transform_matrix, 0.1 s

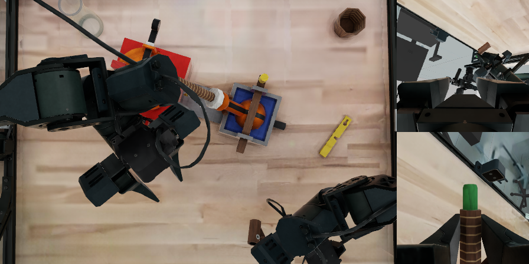R -216 -129 113, -63 43 -65, -25 68 69, 18. L -61 60 276, -70 -44 -56, 62 -76 -18, 43. Camera -4 4 865, 4 1 -100, -1 -100 -1
right matrix: -0.734 -0.250 -0.632 -0.216 -0.598 0.679 0.426 -0.129 0.322 0.691 -0.647 0.113; gripper: 0.018
left matrix: 0.350 0.625 -0.698 -0.061 0.473 -0.761 -0.444 0.060 -0.808 -0.175 -0.562 0.276; gripper: 0.043

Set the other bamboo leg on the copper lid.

right matrix: -0.661 -0.393 -0.640 -0.198 -0.751 0.331 0.572 -0.095 -0.013 0.858 -0.513 0.134; gripper: 0.000
left matrix: 0.298 0.532 -0.793 -0.082 0.453 -0.810 -0.373 0.036 -0.840 -0.248 -0.482 0.277; gripper: 0.042
